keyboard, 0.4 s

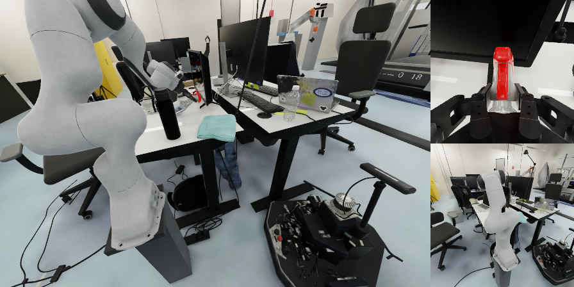R -173 327 1017, 63 73 26, 38 0 -92, 31. Camera 413, -4 57 82, 100 8 0

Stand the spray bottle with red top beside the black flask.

> a37 r49 s14 i6 l15 x31
